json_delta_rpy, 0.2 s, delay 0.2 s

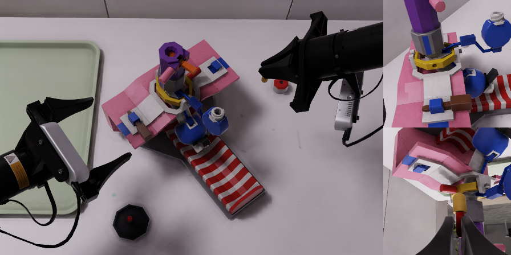R 379 -106 216, 18 75 -63, -96 26 4, 5. L 282 138 196, 60 -74 -32, -80 -59 -15, 98. Camera -28 -8 864, 43 2 -90, 2 -100 -1

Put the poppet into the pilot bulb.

{"right": {"position": {"x": -14.1, "y": 19.4, "z": -4.5}, "rotation": {"roll": 0.1, "pitch": 0.9, "yaw": 2.0}, "grip": 0.00}, "left": {"position": {"x": 0.3, "y": 0.0, "z": 0.3}, "grip": 1.00}}
